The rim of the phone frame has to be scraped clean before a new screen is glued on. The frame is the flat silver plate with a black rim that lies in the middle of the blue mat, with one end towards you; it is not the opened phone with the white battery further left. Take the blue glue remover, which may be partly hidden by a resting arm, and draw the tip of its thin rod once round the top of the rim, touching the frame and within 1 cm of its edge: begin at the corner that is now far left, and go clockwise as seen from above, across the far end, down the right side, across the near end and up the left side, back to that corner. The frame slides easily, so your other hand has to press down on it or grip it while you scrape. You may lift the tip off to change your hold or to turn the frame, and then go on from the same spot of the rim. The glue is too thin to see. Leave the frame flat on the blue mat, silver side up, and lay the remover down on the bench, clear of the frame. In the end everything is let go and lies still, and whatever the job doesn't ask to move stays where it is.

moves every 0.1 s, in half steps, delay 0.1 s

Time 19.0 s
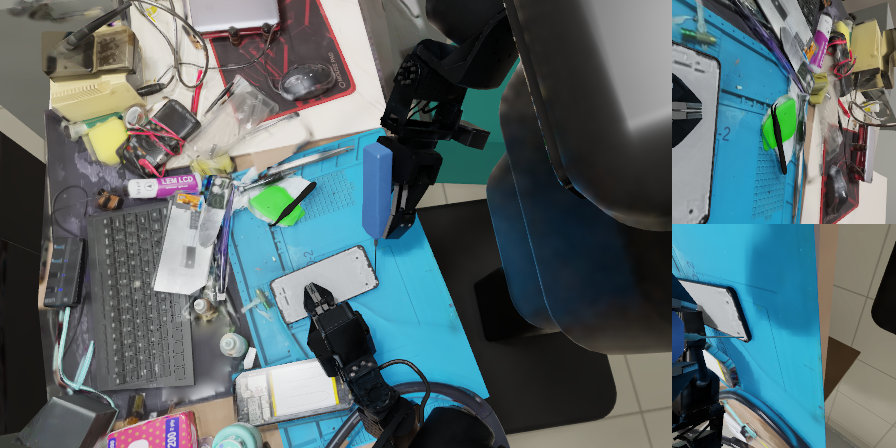C574 R516689302473561425555446436038e580604390 L491703283458551575588502548001e577631203

R477500488 L513526487495498493500
R471500487e478520498 L514526485495498493500
R467500487e476520500 L513526487495500493500
R469500489 L515526487495500493500
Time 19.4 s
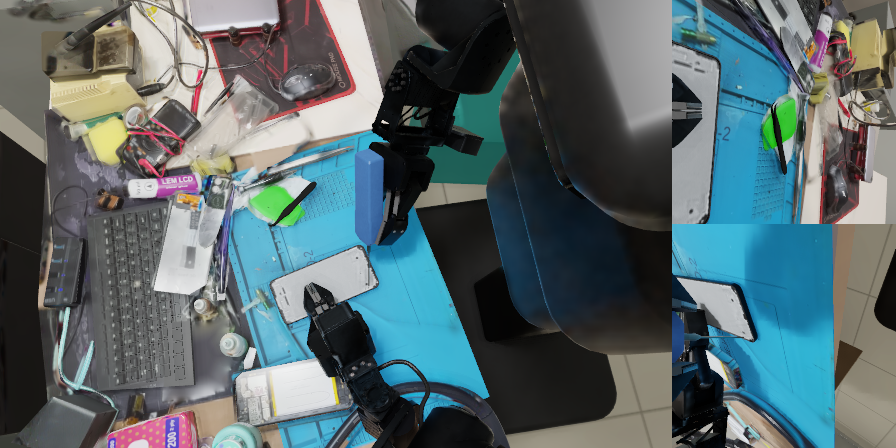C574 R512689300473561425555446436038e578607389 L491703283458551575588502548001e577631203

R467500489 L514526485494498495500
R467500489 L513526487494498495500
R471500489 L513526487495500493500
R477500492 L513526487495500493500
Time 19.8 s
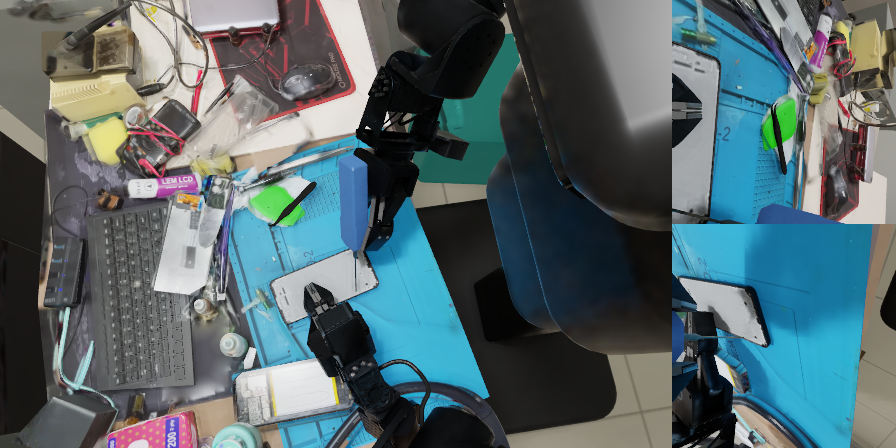C574 R507689298473561425555446436038e575610388 L491703283458551575588502548001e577631203

R486500495 L513526487493498493500
R492500497 L513526487495498493500
R496500498 L513526487494500495500
R496500498 L515526487494500495500
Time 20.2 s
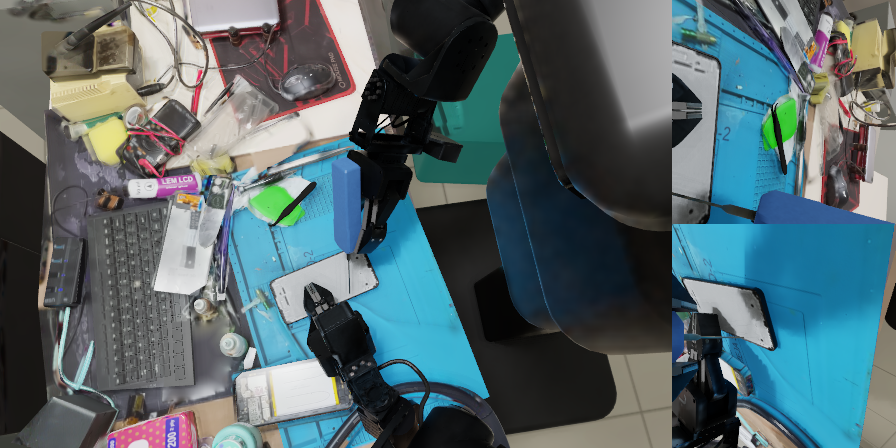C574 R506689297473561425555446436038e574612388 L491703283458551575588502548001e577631203

L514526485495498493500
L514526485495498493500
L515526487495500493500
L515526487495500493500
R494500499 L513526487495498493500
R488500497 L513526487495498493500
R484500494 L514526485495500493500
